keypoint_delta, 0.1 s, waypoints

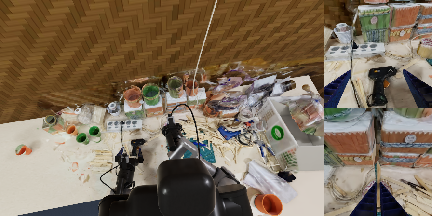R 34 1139 429, -18 58 80, 97 -2 23, 8. L -204 1171 265, 7 28 96, 100 -2 -6, 103. Camera 1275, -1 91 42, 100 1 0

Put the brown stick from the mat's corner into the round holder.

R492503504511495506495496501
